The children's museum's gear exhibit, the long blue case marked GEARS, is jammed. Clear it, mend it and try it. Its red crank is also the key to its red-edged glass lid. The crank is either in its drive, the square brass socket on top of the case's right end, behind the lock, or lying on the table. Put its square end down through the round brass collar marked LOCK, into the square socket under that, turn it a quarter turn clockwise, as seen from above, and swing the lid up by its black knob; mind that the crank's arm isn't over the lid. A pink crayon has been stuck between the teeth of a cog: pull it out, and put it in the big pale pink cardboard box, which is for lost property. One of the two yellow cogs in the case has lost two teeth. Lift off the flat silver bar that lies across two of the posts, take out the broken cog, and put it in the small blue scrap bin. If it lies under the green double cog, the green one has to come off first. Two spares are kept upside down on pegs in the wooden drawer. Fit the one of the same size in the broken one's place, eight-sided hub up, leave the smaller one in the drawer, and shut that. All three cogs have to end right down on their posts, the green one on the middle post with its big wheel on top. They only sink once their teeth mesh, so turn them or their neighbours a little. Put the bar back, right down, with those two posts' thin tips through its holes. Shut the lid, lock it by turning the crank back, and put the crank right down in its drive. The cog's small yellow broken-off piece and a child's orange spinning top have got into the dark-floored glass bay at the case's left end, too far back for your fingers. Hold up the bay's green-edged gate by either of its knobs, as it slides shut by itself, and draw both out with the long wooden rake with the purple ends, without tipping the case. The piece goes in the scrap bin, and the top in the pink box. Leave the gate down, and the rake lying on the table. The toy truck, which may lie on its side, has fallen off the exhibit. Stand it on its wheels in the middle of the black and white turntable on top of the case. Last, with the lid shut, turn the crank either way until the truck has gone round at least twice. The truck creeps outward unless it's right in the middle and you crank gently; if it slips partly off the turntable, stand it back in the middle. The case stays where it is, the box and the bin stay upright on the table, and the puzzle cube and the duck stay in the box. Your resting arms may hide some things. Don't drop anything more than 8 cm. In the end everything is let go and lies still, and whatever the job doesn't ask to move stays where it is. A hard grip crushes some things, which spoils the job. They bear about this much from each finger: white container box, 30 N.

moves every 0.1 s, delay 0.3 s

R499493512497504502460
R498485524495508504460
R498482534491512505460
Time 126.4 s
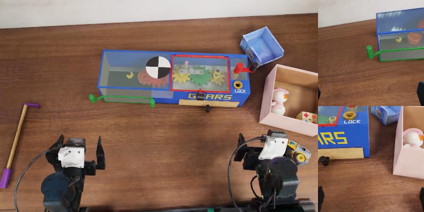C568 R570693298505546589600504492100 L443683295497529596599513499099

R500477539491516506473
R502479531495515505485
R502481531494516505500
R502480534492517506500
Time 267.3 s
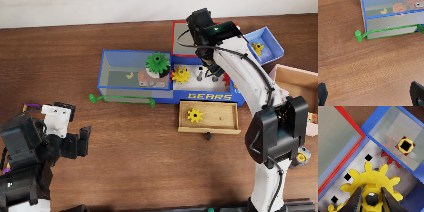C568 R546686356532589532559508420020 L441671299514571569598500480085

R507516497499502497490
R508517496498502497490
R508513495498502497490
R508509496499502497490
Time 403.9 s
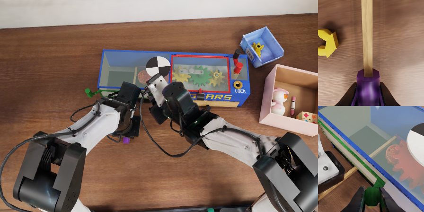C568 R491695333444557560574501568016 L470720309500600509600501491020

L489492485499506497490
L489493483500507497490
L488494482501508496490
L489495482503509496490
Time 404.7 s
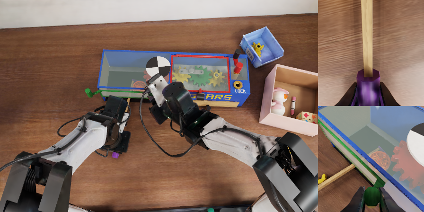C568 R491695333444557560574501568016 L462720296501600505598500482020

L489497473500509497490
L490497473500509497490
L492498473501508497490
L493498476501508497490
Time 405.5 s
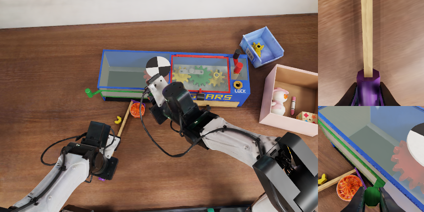C568 R491695333444557560574501568016 L453721278502600505595500468020

L498499489500504497490
L500498491500503497490
L500497493501504498490
L499496494501504498490
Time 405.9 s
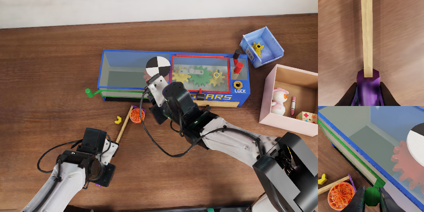C568 R491695333444557560574501568016 L452721274502600505594500465020

L497495493501504499490
L497496494501503500490
L498497497
L499498498
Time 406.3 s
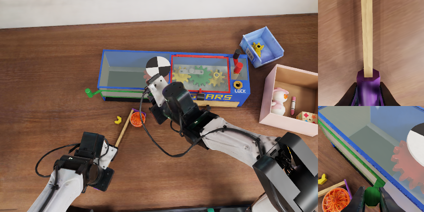C568 R491695333444557560574501568016 L451721272502600505593500463020

L499498499
L499498499
L500498499
L499498499
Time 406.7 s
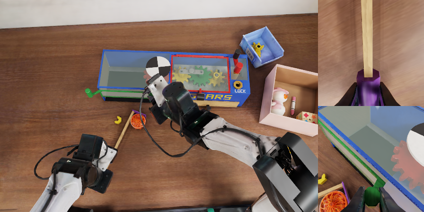C568 R491695333444557560574501568016 L451720271502600506592501461020

hold
hold
hold
hold
hold
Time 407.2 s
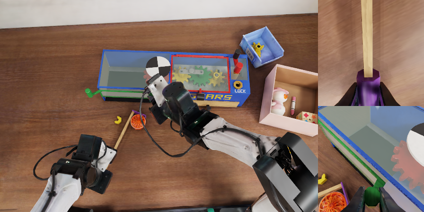C568 R491695333444557560574501568016 L450720271502600506592501461020

L501497511502500499490
L501494522503500499490
L500491521
L499487521502501499490
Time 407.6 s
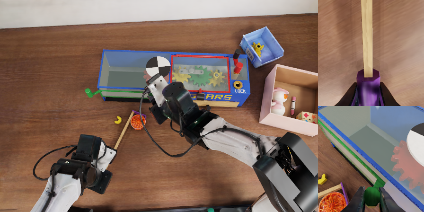C568 R491695333444557560574501568016 L450720271502600506592501461020

L499479520506501498490
L499473519509501497490
L498470519510501497490
L497471519509501497490
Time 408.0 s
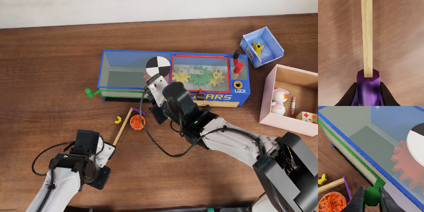C568 R491695333444557560574501568016 L449718274501600505592501461020

R503515497498500498500 L490479518505501497490
R505530494496500497500 L484486516501501498490
R506535493496500496500 L486490514
R506536492496500496500 L480494516502498499490
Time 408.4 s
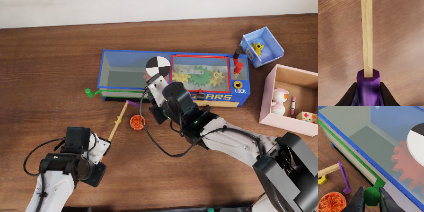C568 R491695333444557560574501568016 L447712276502599511593502462020

R506531492496499497500 L471495520504493499490
R507529492497499497500 L464496522504489499490
R507530492497499497500 L461496523505489500490
R507530491497499497500 L460497521504488500490
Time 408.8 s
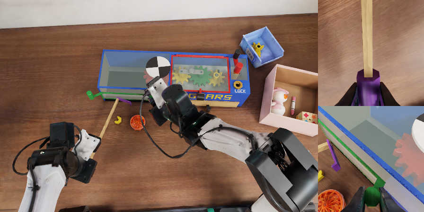C568 R491700333445558560574501568016 L438711277502600508595500469020

R507529491497499497500 L455495523505484502490
R505519494498499498500 L448494526506479505490
R502511497500499500500 L442493528507475507490
R501505499 L440491529507472509490
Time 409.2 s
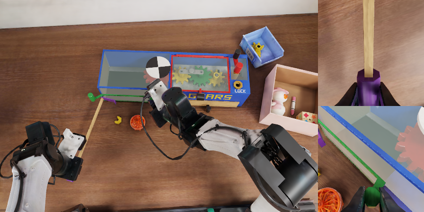C568 R491704333445558560574501567016 L430713277507600505596495474020

R501506498500499500500 L450488528508473509490
R501506498 L478501511502485503490
R501506498 L492512502499491500490
R501506498 L494515500499493500490
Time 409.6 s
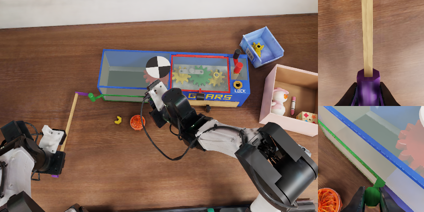C568 R491705333445558560574501567016 L416714282501600509600500490020

R501506498 L497516496498494499490
R501506498 L499515495497495499490
R501506498 L499511497498495499490
R501506498 L500509499499496499490
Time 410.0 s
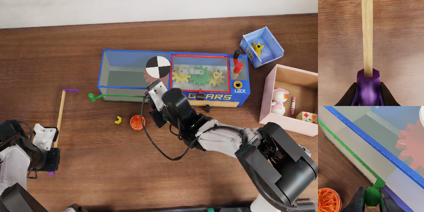C568 R491705333445558560574501567016 L412716283499599510600501499020

R501506498 L500509500501497500490
R501506498 L501511501
R501506498 L502512500501498499490
R501506498 L502510501
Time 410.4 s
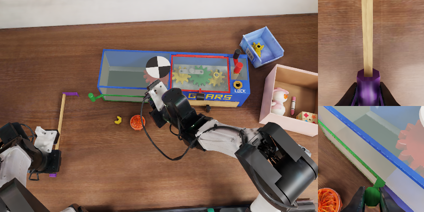C568 R491705333445558560574501567016 L412719282499600509600501501020

R501506498 L502507500
R501506498 L501505501
R501506498 L501504502
R501506498 L501503502
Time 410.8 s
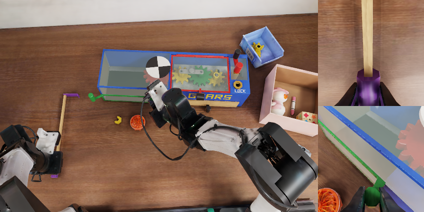C568 R491705333445558560574501567016 L413721282499600509600501501020

R501506498 L501503502
R501506498 L501503502
R501506498 L501502502
R501506498
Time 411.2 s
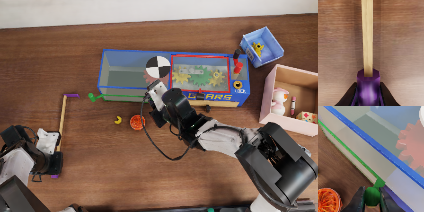C568 R491705333445558560574501567016 L413722282499600509600501501020

R501506498
R501506498
R501506498
R501506498500499500516 L500500500500501500527
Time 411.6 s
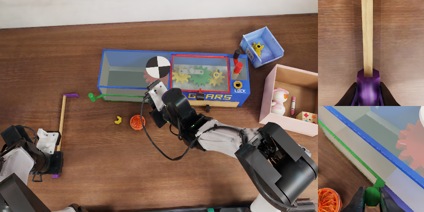C568 R491705333445558560574501567016 L413722282500600510600500502020

R501506498500499500516 L500500500500501500527
R503511495499498498508 L500500500500501500517
R503515492497497497500
R503515492497497497500
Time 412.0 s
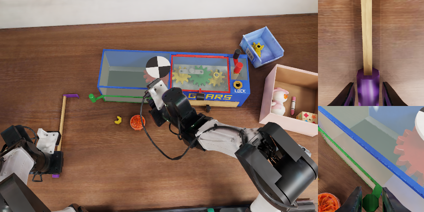C568 R490702335444554563575501566031 L413722282500600510600500503045

R503514492497498497500
R503512493498498497500
R502508494499498498500
R500504496
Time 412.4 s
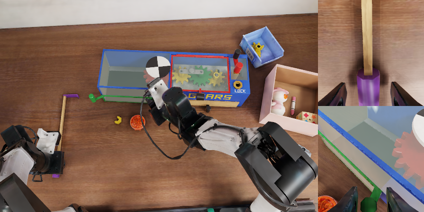C568 R490703335445555562575501566031 L413722282500599510600499503045

R499502497
hold
hold
R502492495 L497486504501500502500
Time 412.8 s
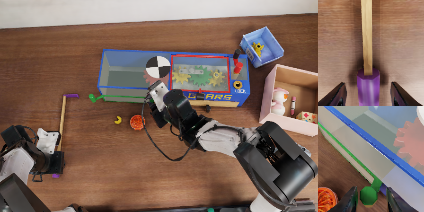C568 R491706333445557561574500567031 L413722282500600510600499502045

R506485491 L494471508503500503500
R507480491502500501500 L491465511505500504500
R508470490504500503500 L488458515507500506500
R510469488504500503500 L492456510505500504500
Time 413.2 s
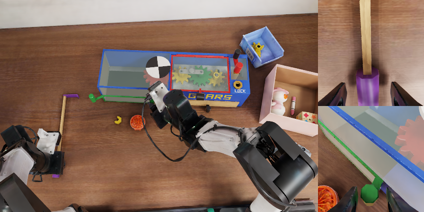C568 R492707332446559560574500567031 L414722281501600509600499502045

R510473480501501501500 L497462504502500502500
R508475475499503499500 L499468502501500501500
R501474472496504497540 L499479502
R493472468493505496540 L497486504
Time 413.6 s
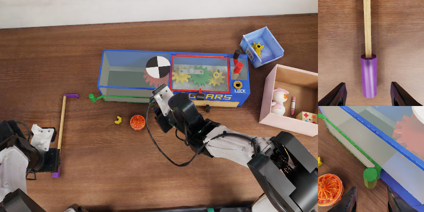C568 R496702327446560559574500567031 L413710282500600510600499502045

R486479475491507494522 L495488506503500502500
R478481486491509493500 L496489506503500502500
R471487499492509494500 L495489506503500502500
R469497506492509494500 L496489506503499502500
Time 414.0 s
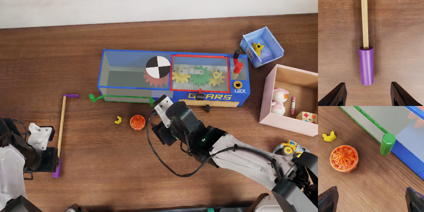C568 R498702315453572551573500568071 L414708281502600508600498502045

R472501508493508495500 L496491505503499502500
R479497507496506498500 L498494503
R482495507498505499500 L499497501
R484496507498504499500
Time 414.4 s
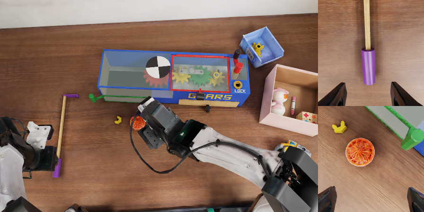C568 R490704312466585540577500564074 L413705282500600510600500502045

R484498506497503498500
R486498505498503498500
R486496504498503499500
R485496504499502500500
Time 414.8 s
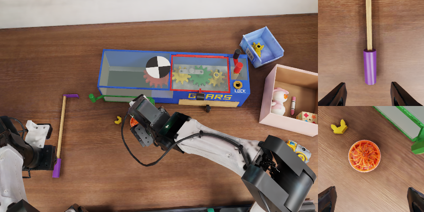C568 R487706313471588537578500562074 L413705283500599510600500502045

R485496504499502500500
R486497503498502499500
R488495502
R488492502
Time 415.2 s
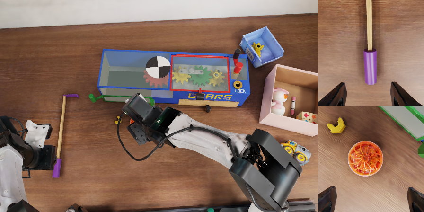C568 R485708314475591534579500561074 L413705283500599511600500502045

R490491501
R490491500
R491491500
R491491500
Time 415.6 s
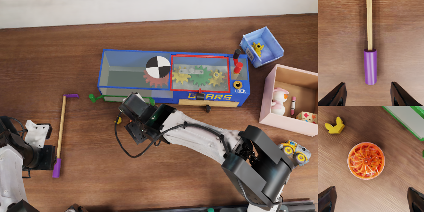C568 R484710314477592532580499560074 L413705283500599511600500502045

R493493501
R497496501
hold
hold
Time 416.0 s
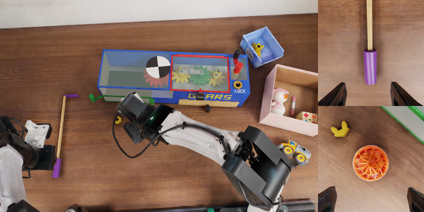C568 R482708314476592532580500560074 L413705283500599511600500502045

hold
R498505509501500501500
R497512518502499502500
R496519520
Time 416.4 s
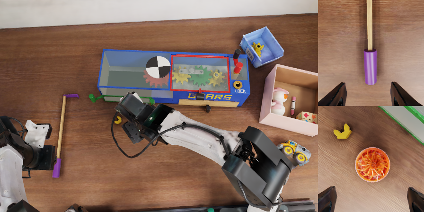C568 R482708314475591532580501560074 L413705283500599511600500502045

R498521516
R499519513
R499510510
R499508507
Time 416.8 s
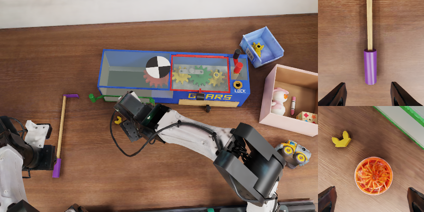C568 R479713317475591533580500560074 L413705283500599511600500502045

R499507506
R499509506500500500500
R501511504
R500510503
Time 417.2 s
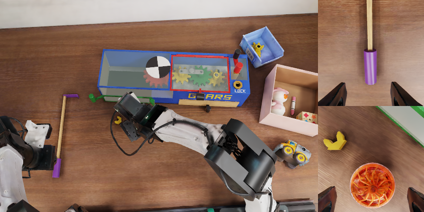C568 R478716318475591534580500560074 L413705283500599511600500502045

R499508503499500500500
R499508503
R500506503
R501503503
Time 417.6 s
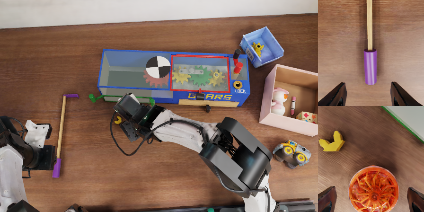C568 R478719319475591533580500560074 L413705283500599511600500502045

R501501504
R501500504
R501500504
R501500504
